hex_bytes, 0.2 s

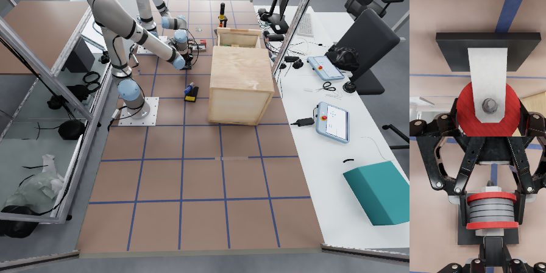R -140 926 1169, 0 93 36, 99 -4 10, 21. L -145 930 1214, 9 56 -82, 99 0 11, 60. Camera 996, 1 88 48, 100 -2 0

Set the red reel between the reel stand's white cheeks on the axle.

7F07FB7FB800800800F45800800800800800800B47
